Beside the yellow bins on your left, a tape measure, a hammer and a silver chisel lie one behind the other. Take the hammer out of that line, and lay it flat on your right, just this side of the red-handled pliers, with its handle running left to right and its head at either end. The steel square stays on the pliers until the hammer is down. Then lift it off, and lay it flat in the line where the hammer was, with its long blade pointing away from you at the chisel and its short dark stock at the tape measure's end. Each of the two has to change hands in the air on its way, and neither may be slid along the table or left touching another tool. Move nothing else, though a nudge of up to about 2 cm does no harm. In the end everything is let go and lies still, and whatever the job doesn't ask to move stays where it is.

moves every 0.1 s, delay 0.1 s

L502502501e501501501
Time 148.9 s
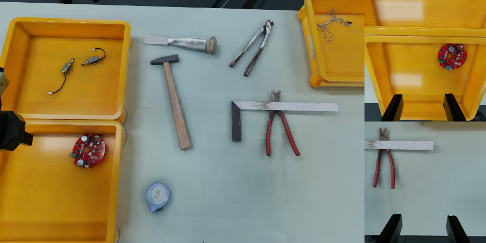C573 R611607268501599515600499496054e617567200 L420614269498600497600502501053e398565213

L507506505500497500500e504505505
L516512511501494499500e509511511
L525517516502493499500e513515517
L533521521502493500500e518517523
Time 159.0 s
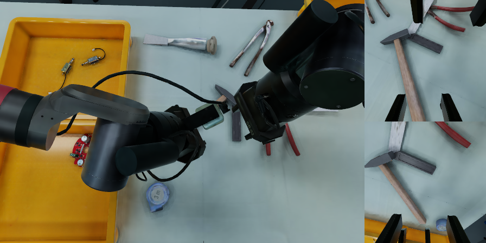C573 R539622281481598494535501406054e603568247 L514631278553581525542500409045e422551267

L497503501
L497503502
L497503502500498501500
L497503502
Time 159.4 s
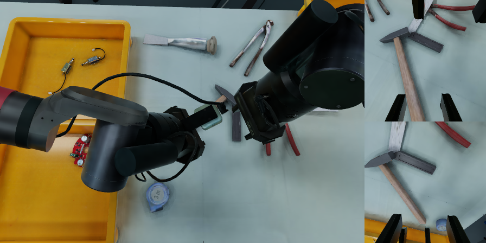C573 R539622281481598494535501406054e603568247 L514632278552581525543500410045e421552266

L498502501
L498503502
L498503501
L498502501500498500500
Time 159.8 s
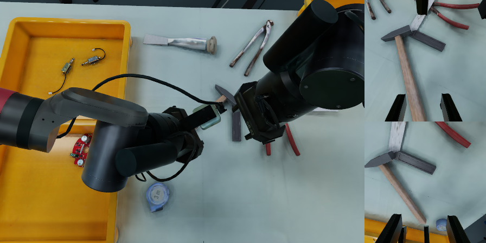C573 R539622281481598494535501406054e603568247 L513633279552582526543501410045e421552266

L498502501
L498503501
L498503501
L498503501499498500500
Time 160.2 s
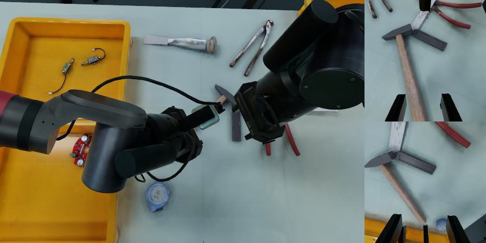C573 R539622281481598494535501406054e603568247 L513634279552581526544501410045e421553265

L498503501
L498502501
L499502501
L498502501500498500500
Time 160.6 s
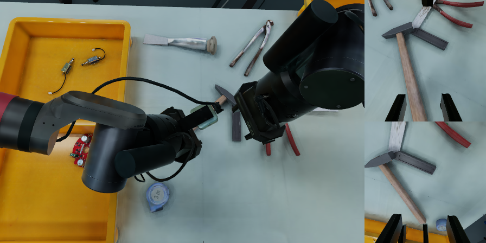C573 R539622281481598494535501406054e603568247 L512635279551582526545500411045e421554265

L498503501
L498503501
L499502502499498501500
L498502502
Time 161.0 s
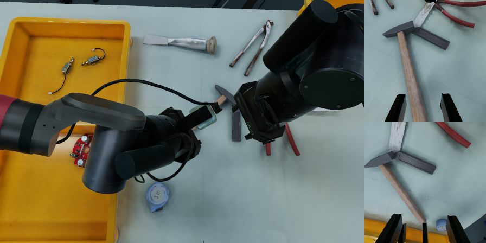C573 R539622281481598494535501406054e603568247 L512636279551582527547501411045e421555264

L499502502500498500500
L498503502
L498503501
L498502501499498500500
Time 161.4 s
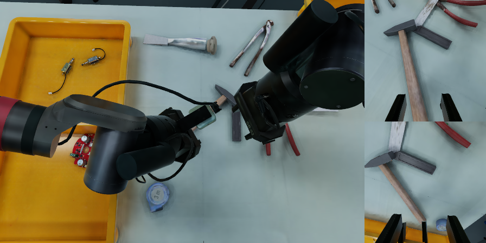C573 R539622281481598494535501406054e603568247 L511637280550582528548501412045e421555264

L499502501
L499503502500498500500
L498503502
L498503501499498501500
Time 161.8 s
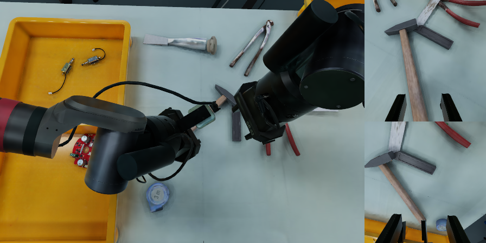C573 R539622281481598494535501406054e603568247 L511637280550581529549501413045e421556264

L498503502499497501500
L499502502
L498502502
L498503502500498500500
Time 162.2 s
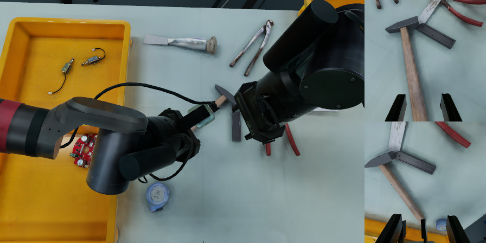C573 R539622281481598494535501406054e603568247 L511638280549582529551500414045e421557263

L498503502
L499503501499497500500
L499502502
L499503501
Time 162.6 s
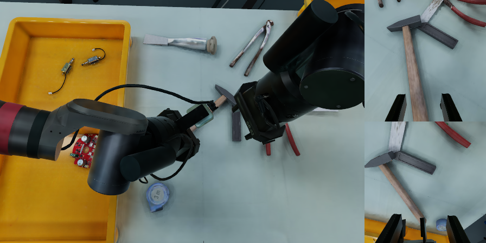C573 R539622281481598494535501406054e603568247 L511639281549582530553500415045e421558263

L498503502500498500500
L499502502
L499502502500498500500
L499503502500497501500
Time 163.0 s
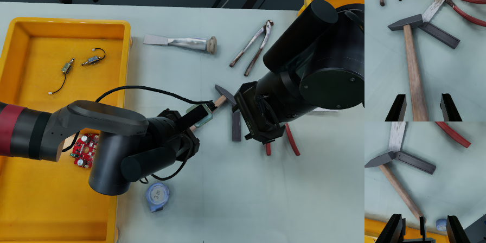C573 R539622281481598494535501406054e603568247 L511640281548582531554500416045e421559262

L498503501
L499502501499498500500
L498503502
L498503502500497500500
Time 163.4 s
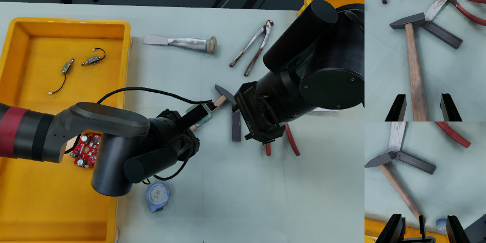C573 R539622281481598494535501406054e603568247 L510641281547582532556500417045e422560262

L499503502
L499503501
L499502502499498500500
L499502501
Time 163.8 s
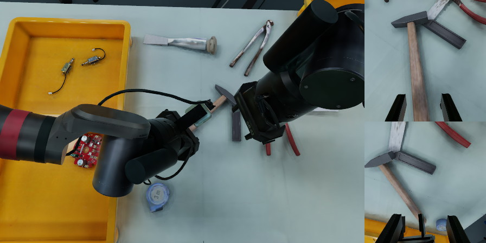C573 R539622281481598494535501406054e603568247 L510642282547582534558501418045e422561261

L499502501500497500500
L499503501
L499503501499498500500
L498503502
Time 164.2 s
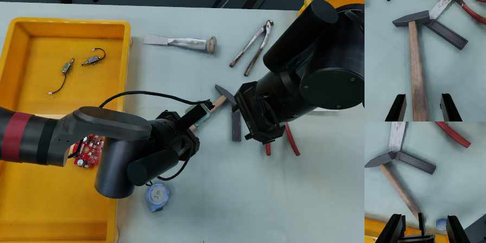C573 R539622281481598494535501406054e603568247 L510643282546582535560501420045e422562261

L499502502499498500500
L499503501499497500500
L499503501
L498503501500498501500
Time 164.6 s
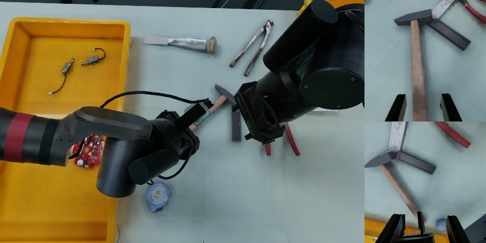C573 R539622281481598494535501406054e603568247 L510644283545582535561500421045e422562260

L498502502
L499502502500498500500
L499503502
L499503501499497500500
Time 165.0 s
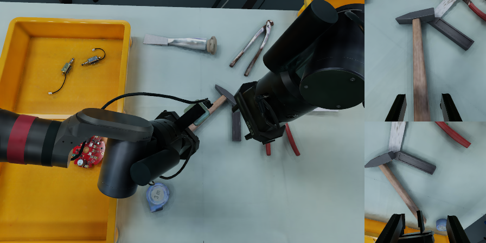C573 R539622281481598494535501406054e603568247 L510644283544582536563501422045e423563260

L498503502
L499503502
L499502501500498500500
L499502501
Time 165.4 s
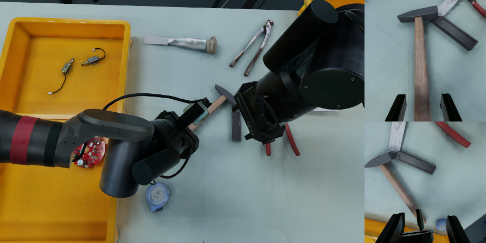C573 R539622281481598494535501406054e603568247 L509645284543582537564500423045e423564259

L499503501
L499503501499498500500
L499502501
L499502501500498500500
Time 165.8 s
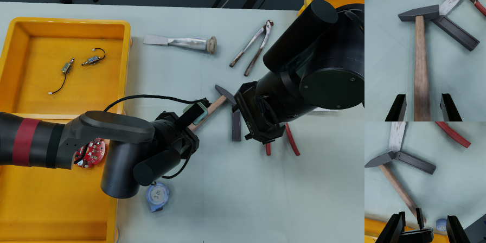C573 R539622281481598494535501406054e603568247 L509646284543582537565500424045e423565259

L499503501
L499503501499498501500
L498502502
L499502502
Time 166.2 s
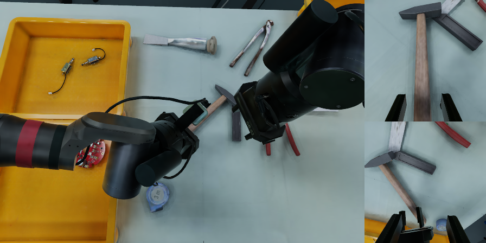C573 R539622281481598494535501406054e603568247 L509647284542582538567500425045e424565259

L499503502
L500503501500498500500
L499503500
L499503500
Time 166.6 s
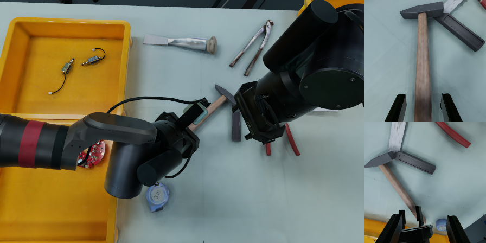C573 R539622281481598494535501406054e603568247 L509648284542582539567501426045e424566258

L498502502
L499502501
L499502501
L499502500
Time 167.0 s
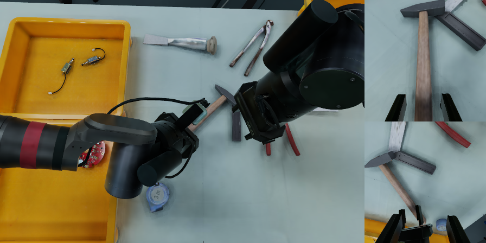C573 R539622281481598494535501406054e603568247 L509649284541582539568501426045e425566258

L499503500
L499503500
L499503500
L500503500
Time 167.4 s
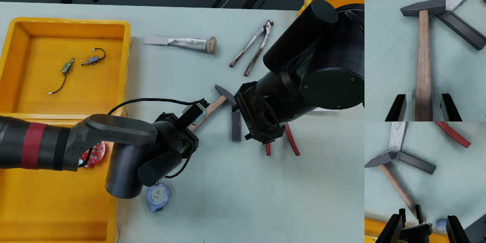C573 R539622281481598494535501406054e603568247 L509650284541582539568501426045e425567258

L500504500
L499504500
L498504500
L499503499
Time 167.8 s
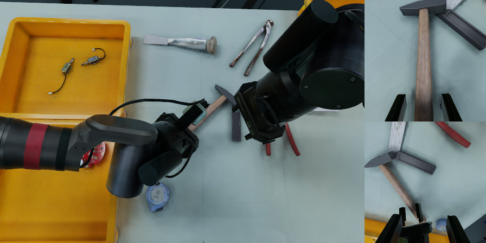C573 R539622281481598494535501406054e603568247 L509651285541582539568501427045e425567258

L499503499
L499504499
L498504499
L499504499
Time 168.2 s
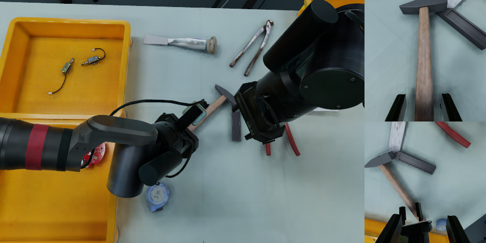C573 R539622281481598494535501406054e603568247 L509651285541582539568501427045e425568257

L499504499
L499504499
L499504499
L499503499
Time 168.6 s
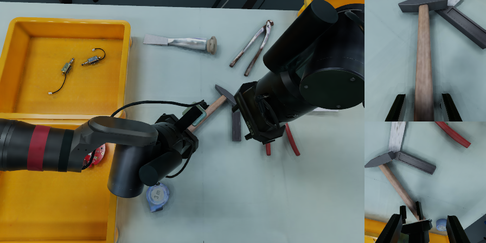C573 R539622281481598494535501406054e603568247 L509652285541582539568501427045e426568257

L499503499
L499503499
L498503499
L499503499
